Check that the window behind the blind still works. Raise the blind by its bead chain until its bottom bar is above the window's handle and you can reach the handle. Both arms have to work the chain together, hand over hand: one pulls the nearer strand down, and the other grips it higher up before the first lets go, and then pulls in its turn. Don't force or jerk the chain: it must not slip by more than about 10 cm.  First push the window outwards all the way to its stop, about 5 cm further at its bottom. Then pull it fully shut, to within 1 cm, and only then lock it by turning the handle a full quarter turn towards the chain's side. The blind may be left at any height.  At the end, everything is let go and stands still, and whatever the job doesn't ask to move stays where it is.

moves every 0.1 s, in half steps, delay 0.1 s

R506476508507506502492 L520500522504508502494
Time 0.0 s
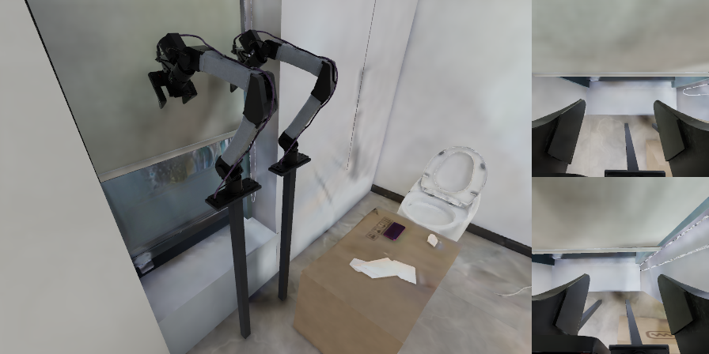C531 R464564542442552562573500569087 L408565487440556557570503571087

R511450517515514506492 L540500547508516501494
R517426525520522509494 L557500565512524503500
R517430525519520511500 L539486548515514506500
R520428525520522509491 L533478548517512509493
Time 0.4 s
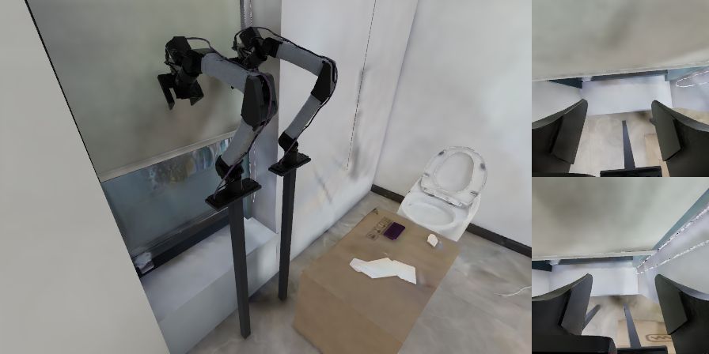C531 R465557545444546569577498564078 L417568496450557565579500561081

R522428528520524509492 L535474557522514511493
R524412530524528511495 L547478572523518510500
R522428524520524509500 L531476555520512509500
R523430525520524509491 L528472554522510508494
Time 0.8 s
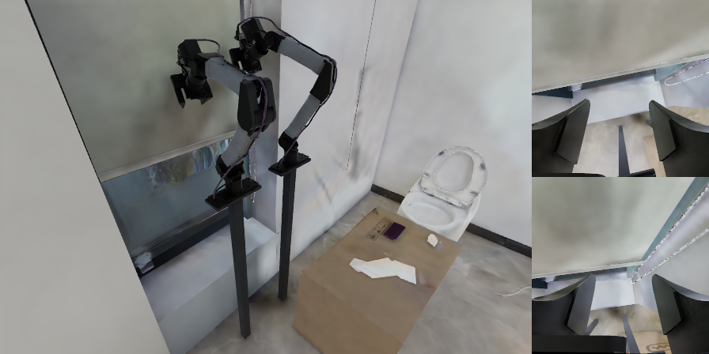C531 R467547549448538577582496557072 L426569504458553573586498551076

R524428527522526508491 L530470560523512510494
R527412530524528511494 L545472572525518508500
R523426522522522511500 L534472555522512508500
R526424526523524510491 L528468554525510508493
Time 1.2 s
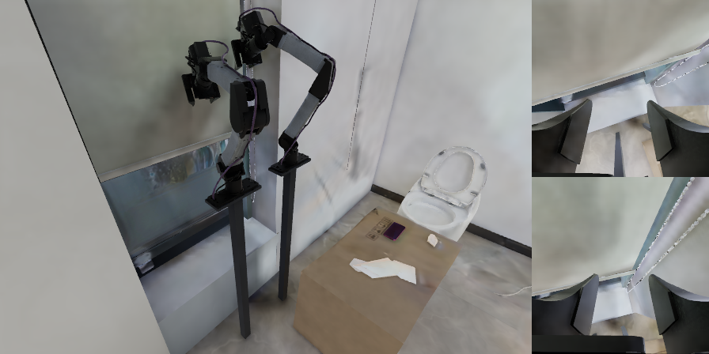C531 R470538552456529585588494548062 L434569513465549580591497542069

R524418527524524511491 L533468561526512507493
R524400530530526515495 L547470575526518507495
R520416522524522514500 L533468558525512506500
R520416522526524513492 L530470563525512506493
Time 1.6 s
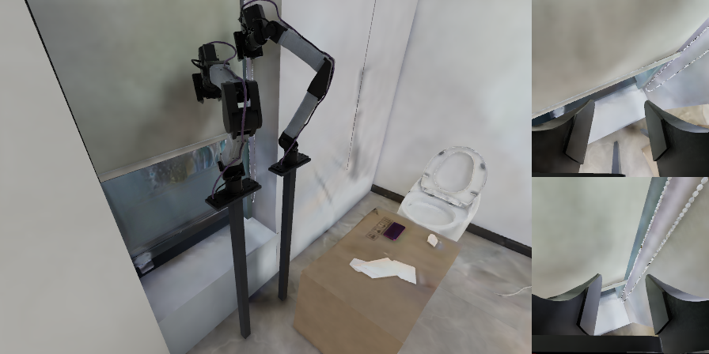C531 R472530556462520590592494540055 L442569521473543586595497532063

R522412524526524513492 L534472568524514504493
R525400528527528514494 L545474579525518506500
R525416521523522512500 L536474564522514502500
R526416520524524514491 L536472561525514503493
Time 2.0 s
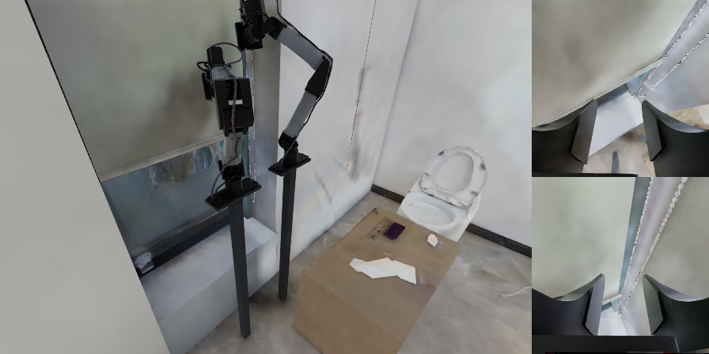C531 R474520559470509595595494531048 L449569530481539590597497522057

R529414523524526514491 L540468566528516503493
R530402525527528514494 L552470578528522503500
R526418520521522514500 L540472563522516502500
R531418519521524514492 L540468563524516501494
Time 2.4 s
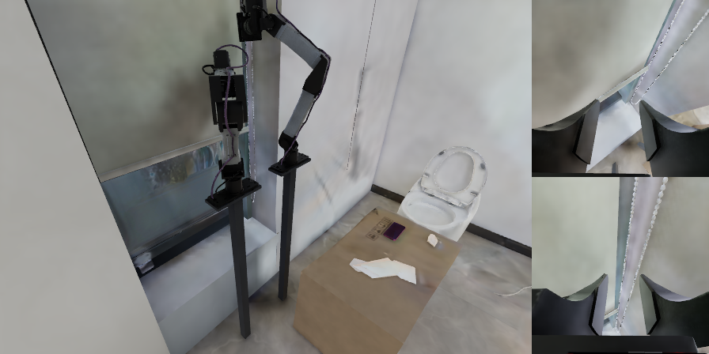C531 R476509563479498598598495521038 L456570539489533594599497513050

R532414521524524514492 L547464568527520502494
R536402525525528516495 L560468578528524503500
R533422519521524514500 L547472562524520501500
R529444510514518512500 L552468561525522503493
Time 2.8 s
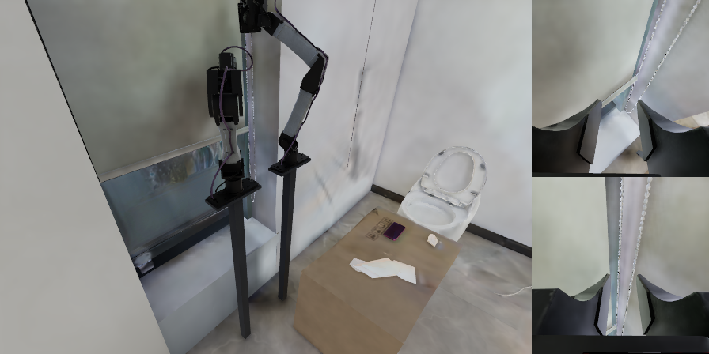C531 R477499566487488598599498513032 L463570548496529596600497505045

R525466503509512508500 L557462565528526503493
R520478502505508506500 L566466573528530503495
R517484502502506503500 L556466560525526503500
R514486502502506503500 L547454552527522504493
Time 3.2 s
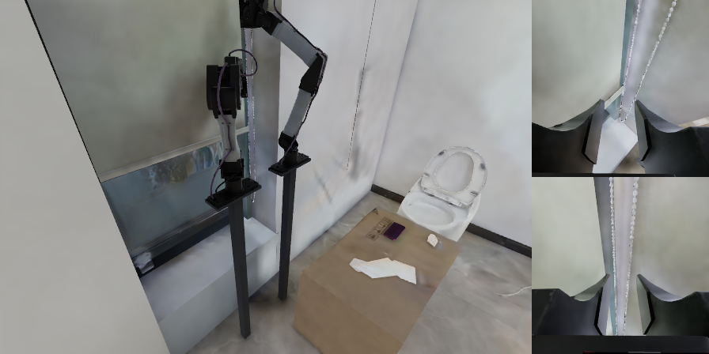C531 R479496566491485598600499509032 L471573556507525597600497494037

R513488500 L543442547528520503493
R508490501 L543442547528520503500
R506494501 L541442544525518503500
R503496500 L536438538525516503500
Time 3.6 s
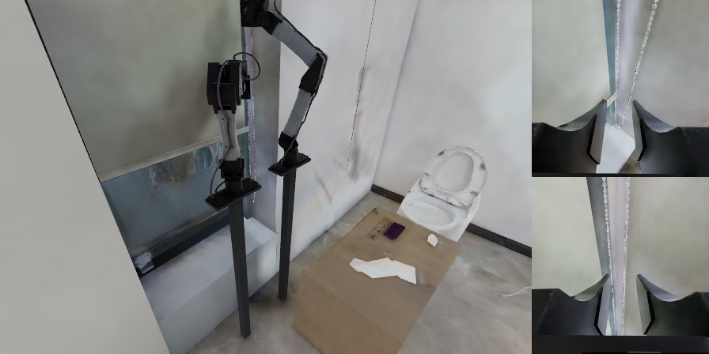C531 R481495566493484598600501507032 L475574561512522597599497488032

L532436533525516503500
L527438530525514503500
L527442530524514501500
L527444530522514502500
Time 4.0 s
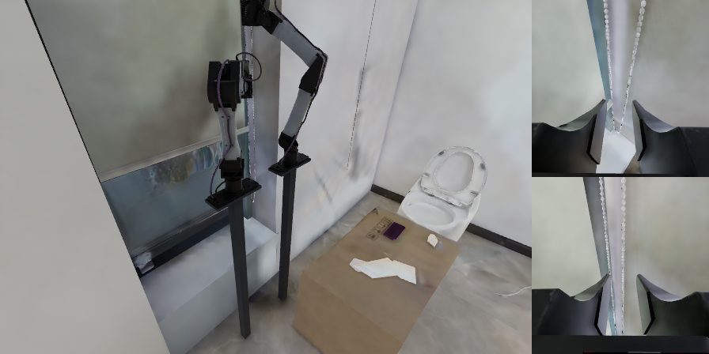C531 R481495566493484598600501507032 L478573564515519597599498485032

L528444529522514502500
L524444524522512502500
L521444519520510502500
L517446515520508502500
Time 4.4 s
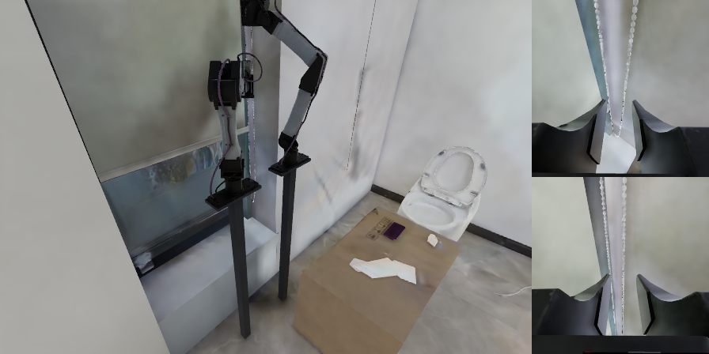C531 R481495566493484598600501507032 L479572565518517597598499482032

L514446514518508501500
L514450514517508502500
L514450514517508502500
L512456511516506500500
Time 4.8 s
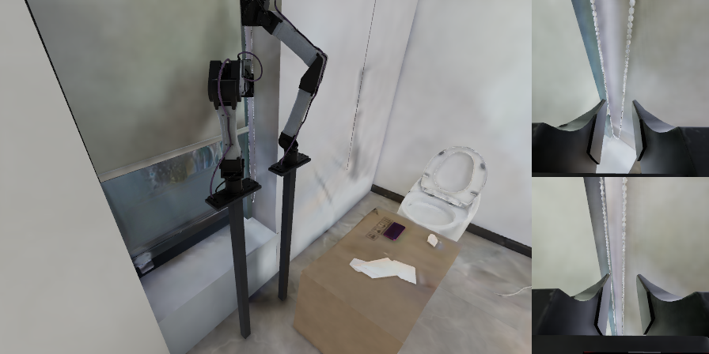C531 R481495566493484598600501507032 L480569566519514597598499480032

L508472507510504500500
L505490503
hold
hold
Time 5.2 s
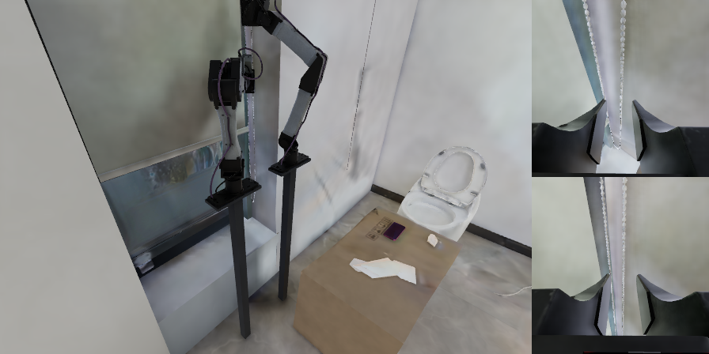C531 R481495566493484598600501507032 L482565567521509597598500478032

hold
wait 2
L504504527
L511506555
L513508564
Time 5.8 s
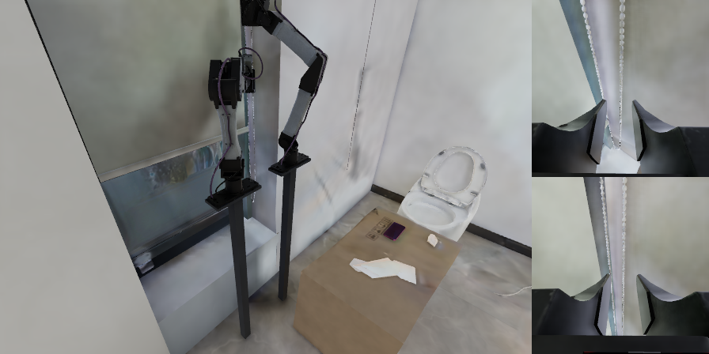C531 R481495566493484598600501507032 L483565571522509597597500478032

L510510554
L502504532
L496494521503494500500
L493494511503494500468
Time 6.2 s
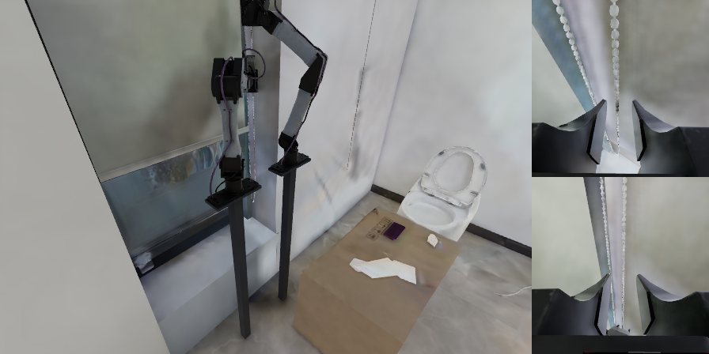C531 R481495566493484598600501507032 L485567578524511596597500476032

L492498506501494502468
L491500502500494500485
L491502502
L490502503
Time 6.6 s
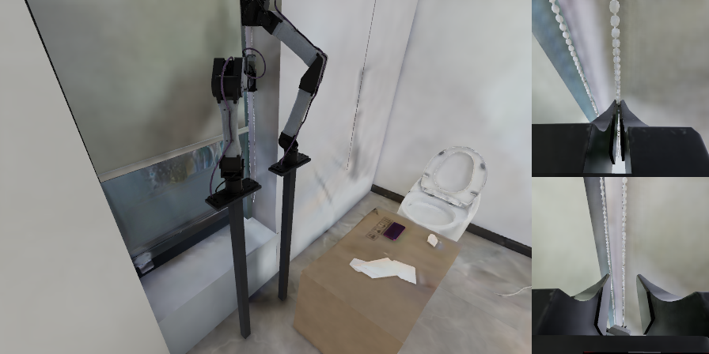C531 R481495566493484598600501507032 L486566578524510597597500476003

L490502503
L491518502
L494534502497496500499
L496564501494498502499
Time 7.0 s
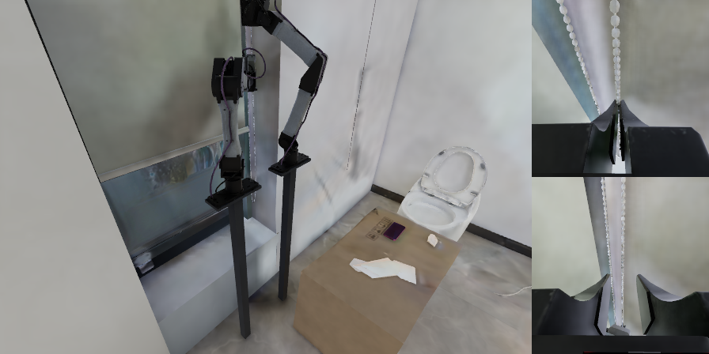C531 R481495566493484598600501507032 L485566579522509597597501477003

L498598497488498502499
L498598494487498503499
L497626493478498502499
L498652491471500502499
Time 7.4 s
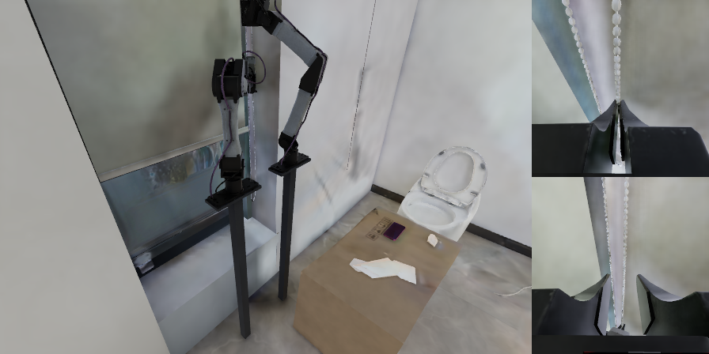C531 R481495566493484598600501507032 L485568580522503598598502478003

L497646490470500504499
L497652487467500503499
L498656484465500505499
L498666481467500503499
